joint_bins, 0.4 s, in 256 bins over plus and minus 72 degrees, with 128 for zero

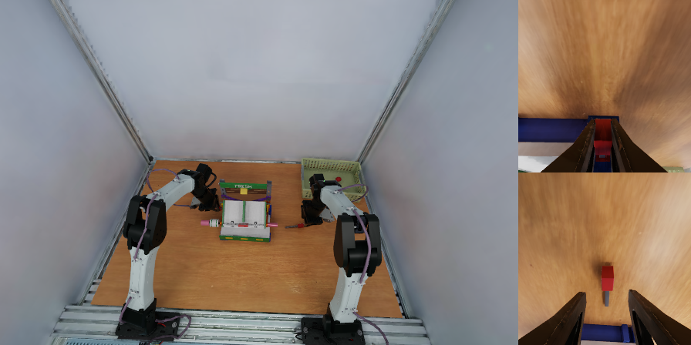R joints 4 116 86 -60 -11 88, 376 -247 51, -1 19 -98, -99 -10 -1, 38. L joints -13 131 104 -58 21 -103, 433 139 34, -1 -37 -93, 100 -3 0, 13. Camera -51 -64 895, 63 2 -77, 3 -100 0

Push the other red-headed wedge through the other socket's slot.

129 130 123 135 128 129 104 128 128 128 128 128 128 0
